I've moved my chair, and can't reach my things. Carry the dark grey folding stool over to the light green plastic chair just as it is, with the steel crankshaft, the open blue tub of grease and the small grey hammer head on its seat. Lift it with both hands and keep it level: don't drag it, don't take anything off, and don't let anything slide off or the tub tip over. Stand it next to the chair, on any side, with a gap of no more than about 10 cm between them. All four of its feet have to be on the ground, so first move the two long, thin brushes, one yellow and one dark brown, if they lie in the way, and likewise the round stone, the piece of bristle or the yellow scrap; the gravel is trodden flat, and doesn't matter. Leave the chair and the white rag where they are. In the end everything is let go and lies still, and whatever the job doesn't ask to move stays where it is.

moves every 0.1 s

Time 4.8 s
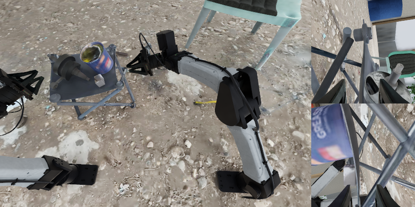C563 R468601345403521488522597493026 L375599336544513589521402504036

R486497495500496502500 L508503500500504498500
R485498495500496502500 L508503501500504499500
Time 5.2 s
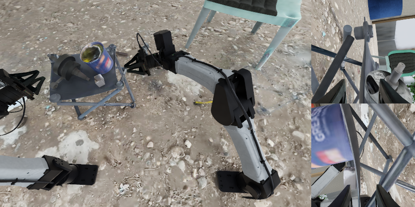C563 R466601345403521487522597493026 L376600336545513588520402504036

R485500495500496501500 L508504501501504499500
R487499495500496501500 L508503501500503499500
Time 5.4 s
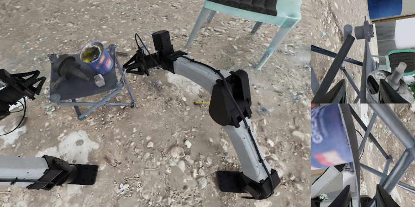C563 R464601345403521486522597493026 L377600336546513588520402504036

R490498495501496501500 L507502500500503499500
R492497495501497502500 L506501500
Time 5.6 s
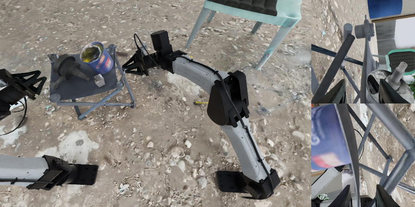C563 R464602345403522485523597492026 L377600336546513588520402504036

R493496495502497502500 L505501499
R493497494501497502500 L505502499
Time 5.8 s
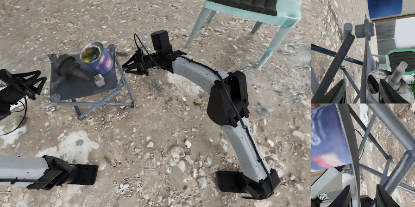C563 R464602345403521485523597493026 L377600336547513588520402504036

R494497494501497502500 L504501499
R495497495501497502500 L503501500
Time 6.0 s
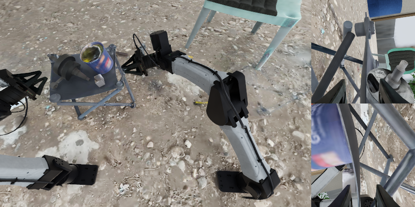C563 R463601344404521484522597493026 L378601336548513587519402504036

R496498497
R499498499
